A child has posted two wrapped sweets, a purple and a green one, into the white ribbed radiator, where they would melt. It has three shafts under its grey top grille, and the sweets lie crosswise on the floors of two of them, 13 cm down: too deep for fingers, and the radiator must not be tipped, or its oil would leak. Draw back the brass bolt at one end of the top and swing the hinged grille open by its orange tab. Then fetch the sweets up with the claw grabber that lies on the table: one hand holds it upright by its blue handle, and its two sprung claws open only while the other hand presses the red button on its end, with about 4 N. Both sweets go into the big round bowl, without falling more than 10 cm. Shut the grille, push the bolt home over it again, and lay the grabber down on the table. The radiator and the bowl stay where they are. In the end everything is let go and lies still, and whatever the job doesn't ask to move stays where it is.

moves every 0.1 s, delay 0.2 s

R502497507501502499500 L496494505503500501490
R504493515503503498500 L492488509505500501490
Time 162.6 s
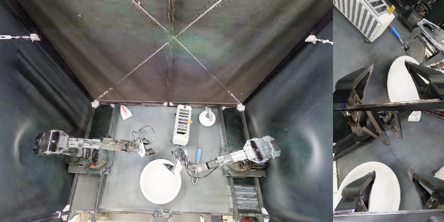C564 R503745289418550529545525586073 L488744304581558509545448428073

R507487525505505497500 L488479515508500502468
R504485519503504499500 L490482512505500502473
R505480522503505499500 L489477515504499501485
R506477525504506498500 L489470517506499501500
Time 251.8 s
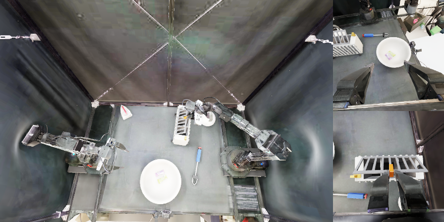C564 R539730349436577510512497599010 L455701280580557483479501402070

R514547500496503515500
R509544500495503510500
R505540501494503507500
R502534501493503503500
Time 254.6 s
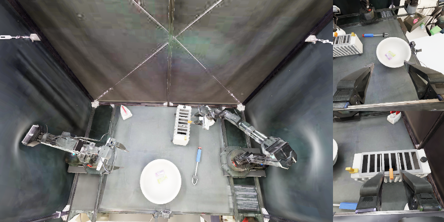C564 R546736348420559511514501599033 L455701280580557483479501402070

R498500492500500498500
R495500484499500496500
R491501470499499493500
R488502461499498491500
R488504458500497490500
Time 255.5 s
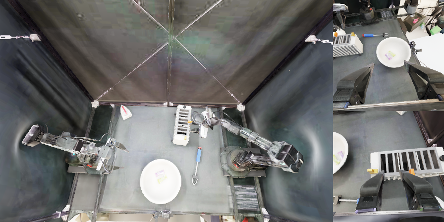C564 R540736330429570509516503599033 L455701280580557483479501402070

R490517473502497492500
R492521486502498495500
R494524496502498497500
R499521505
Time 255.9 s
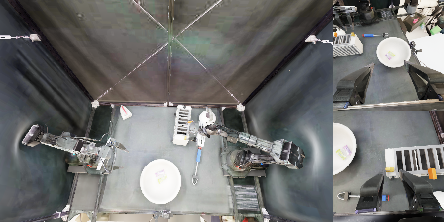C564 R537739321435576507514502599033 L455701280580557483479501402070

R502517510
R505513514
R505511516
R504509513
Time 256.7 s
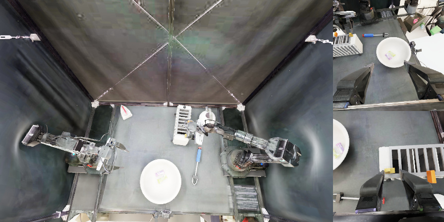C564 R537744325436576507513501599033 L455701280580557483479501402070

R503487504
R505478504
R506471504
R505478502
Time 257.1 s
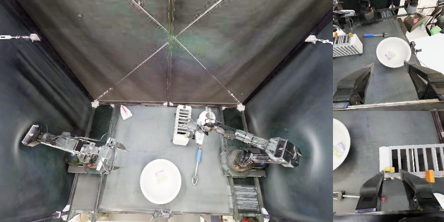C564 R538740326437577507513502599033 L455701280580557483479501402070

R503486500
R501494501
R501498501
hold
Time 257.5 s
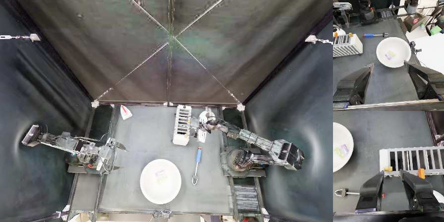C564 R539734326437577507513501599033 L455701280580557483479501402070

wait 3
R503495501
R506489500
R513477499500500500522
R519467498500500500522
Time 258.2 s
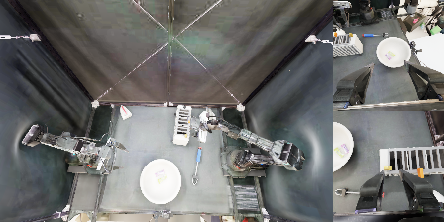C564 R540733326437577507513501599033 L455701280580557483479501402070

R521464497500500500527
R520466497500500500516
R514478498500500500509
R508487499
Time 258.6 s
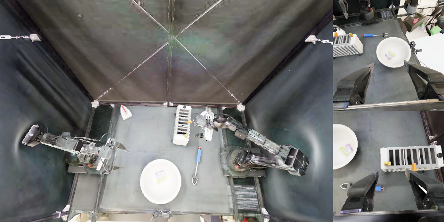C564 R547721325436577507512501599068 L455701280580557483479501402070

R503495499
hold
hold
hold
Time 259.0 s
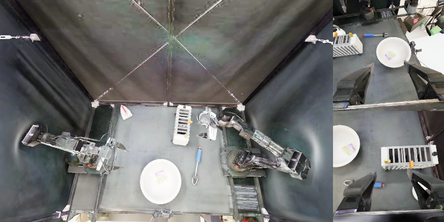C564 R549718325436577507512501599069 L455701280580557483479501402070

hold
hold
hold
hold
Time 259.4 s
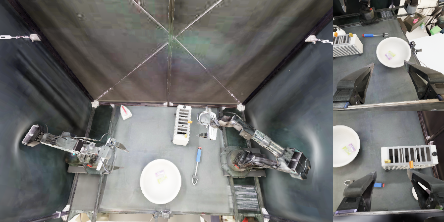C564 R549717325436577507512501599069 L455701280580557483479501402070

hold
hold
hold
hold
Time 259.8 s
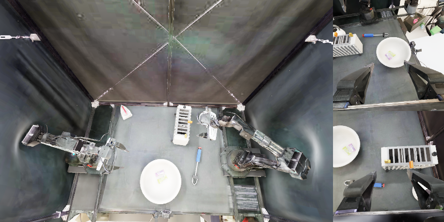C564 R549717325436577508513501599069 L455701280580557483479501402070

hold
hold
hold
hold
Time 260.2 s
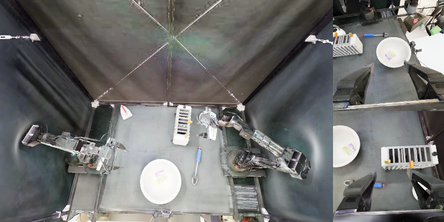C564 R549718325436577507513501599069 L455701280580557483479501402070

done
